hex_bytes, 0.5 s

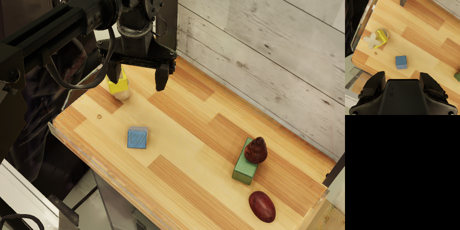R -46 454 350, -1 100 0, 98 1 -18, 52. Camera 587, 0 84 54, 100 0 0

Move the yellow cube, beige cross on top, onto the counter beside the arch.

9B46648427FC8073B6000
